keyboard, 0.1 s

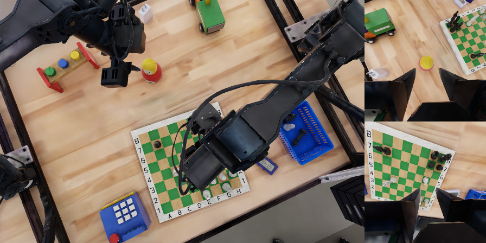R 84 585 12, -2 100 -2, 81 3 58, 31. L -117 571 226, 42 91 -3, -7 0 -100, 50. Camera 704, 0 99 11, 100 0 0

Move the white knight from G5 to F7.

R> f1 s2 e1 L> x1
